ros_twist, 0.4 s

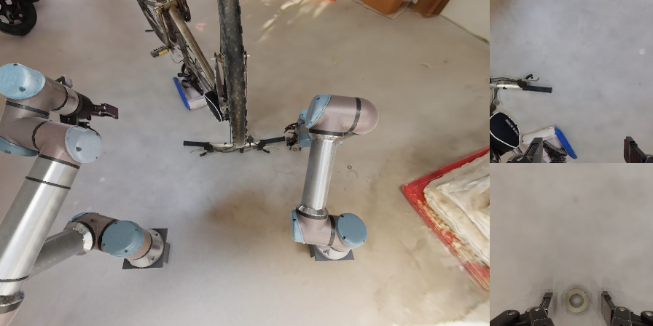R 604 -370 13, 0 0 -100, 9 100 0, 56. L 376 463 594, 47 0 -88, -1 100 -1, 87. Camera -172 -5 1198, 50 -3 -87, -4 -100 1

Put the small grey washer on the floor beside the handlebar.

right_twist: {linear: {x: 0.000, y: 0.000, z: 0.000}, angular: {x: 0.00, y: 0.00, z: 0.00}}
right_gripper: {position: 0.016}
left_twist: {linear: {x: 0.000, y: 0.000, z: 0.000}, angular: {x: 0.00, y: 0.00, z: 0.00}}
left_gripper: {position: 0.087}
